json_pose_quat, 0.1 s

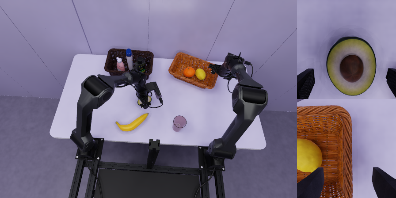R 449 -371 131, 39 -10 -92, -37 -93 -6, 62. L 292 60 47, 2 -8 -100, -93 -37 1, 96. Camera -185 19 953, 47 1 -88, 7 -100 2
{"right": {"position": [0.449, -0.371, 0.131], "rotation": [0.010, 0.960, -0.190, 0.204], "gripper": 0.062}, "left": {"position": [0.292, 0.060, 0.047], "rotation": [0.026, 0.827, -0.560, 0.029], "gripper": 0.096}}

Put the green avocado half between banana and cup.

{"left": {"position": [0.295, 0.056, 0.028], "rotation": [0.030, 0.829, -0.557, 0.038], "gripper": 0.079}}
